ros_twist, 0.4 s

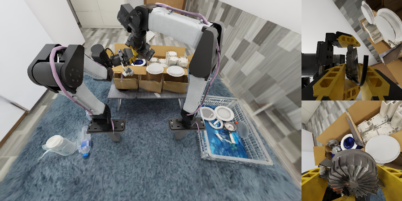R 323 32 513, 64 4 -77, -41 -82 -39, 94. L 296 57 513, 31 -94 13, 59 8 -80, 25. Camera -248 -3 799, 61 -3 -79, -3 -100 2

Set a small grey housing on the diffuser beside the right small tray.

right_twist: {linear: {x: -0.004, y: 0.000, z: 0.009}, angular: {x: 0.00, y: 0.00, z: 0.00}}
right_gripper: {position: 0.094}
left_twist: {linear: {x: 0.000, y: 0.000, z: 0.000}, angular: {x: 0.00, y: 0.00, z: 0.00}}
left_gripper: {position: 0.000}
